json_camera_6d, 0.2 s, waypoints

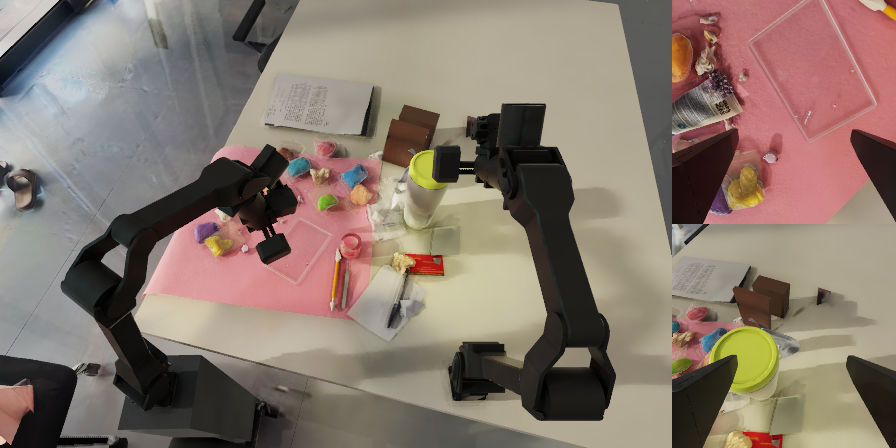R 263 -124 741, 1 -31 95, 100 0 -1, 86. L -150 18 874, 10 38 92, 44 81 -38, 86. Camera 856, 0 -51 -86
{"right": {"position": [0.263, -0.124, 0.741], "rotation": [-0.001, -0.949, -0.315, 1.000, 0.002, -0.010], "gripper": 0.086}, "left": {"position": [-0.150, 0.018, 0.874], "rotation": [0.890, -0.447, 0.088, 0.444, 0.810, -0.383], "gripper": 0.086}}

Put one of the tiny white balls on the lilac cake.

{"right": {"position": [0.263, -0.124, 0.741], "rotation": [-0.001, -0.949, -0.315, 1.000, 0.002, -0.010], "gripper": 0.086}, "left": {"position": [-0.116, 0.074, 0.892], "rotation": [0.979, -0.179, 0.093, 0.202, 0.843, -0.498], "gripper": 0.086}}
